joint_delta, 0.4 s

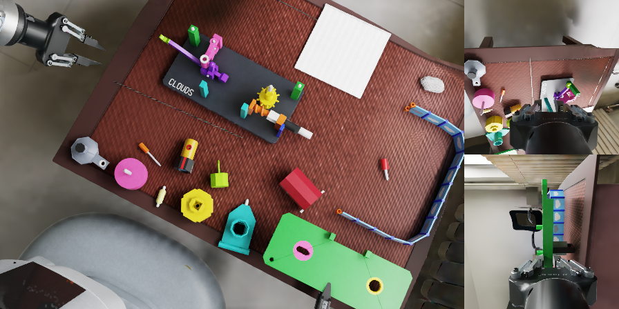R joints -93 33 -11 77 145 7 -75, 255 -390 62, 98 19 0, 0 0 -100, 19. L joints -69 -32 132 -108 131 2 -22, 447 207 191, 27 -50 -82, 96 5 28, 27. Camera 266 -169 1118, 13 7 -99, 45 -89 0

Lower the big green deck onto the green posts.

R469483530533496505510481 L500500500500500500500501
